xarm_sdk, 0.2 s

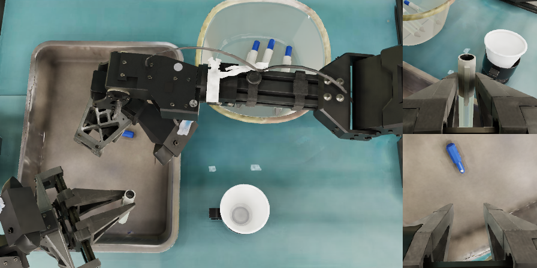R 54 145 115, 2 23 -97, -86 51 10, 27. L -87 106 176, 40 -85 -34, -88 -46 11, 14. Camera -157 -4 812, 26 0 -97, 1 -100 0
right.set_servo_cartesian([54.4, 144.5, 114.9, 174.3, 11.9, -121.9])
right.set_gripper_position(346)
left.set_servo_cartesian([-87.3, 106.3, 176.1, 162.4, -69.3, -45.8])
left.set_gripper_position(175)

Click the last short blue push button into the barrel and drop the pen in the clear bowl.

right.set_servo_cartesian([62.9, 149.8, 92.0, 176.4, 11.4, -114.7])
right.set_gripper_position(354)
left.set_servo_cartesian([-87.3, 106.4, 176.1, 162.5, -69.3, -45.9])
left.set_gripper_position(0)
